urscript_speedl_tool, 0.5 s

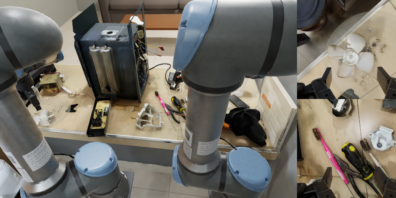R 122 633 781, -31 92 22, 90 36 -26, 67. L -569 632 720, -1 100 0, -64 -1 77, 70. Camera 746, -4 66 75, 100 7 0

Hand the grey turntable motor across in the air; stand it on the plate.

speedl(in_tool([0.047, 0.080, 0.014, -0.03, 0.01, -1.55]), a=5) # right
rq_move(59) # right
speedl(in_tool([0.000, 0.000, 0.000, 0.00, 0.00, 0.00]), a=5) # left
rq_move(51) # left
